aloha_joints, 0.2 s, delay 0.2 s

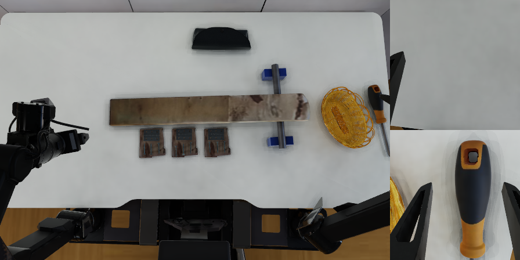R joints -41 125 -97 50 35 -45, 370 -526 76, 52 30 -80, 20 -95 -23, 52. L joints -5 84 -66 57 5 -16, 221 328 121, 25 5 -97, 21 -98 0, 94. Camera 151 2 840, 14 1 -99, 3 -100 0
[-0.081, 1.464, -1.154, 0.993, 0.084, -0.280, 0.97, -0.713, 2.187, -1.698, 0.874, 0.609, -0.787, 0.54]

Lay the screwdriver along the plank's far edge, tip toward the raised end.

[-0.081, 1.464, -1.154, 0.993, 0.084, -0.280, 0.97, -0.708, 2.212, -1.502, 0.656, 0.614, -0.768, 0.55]
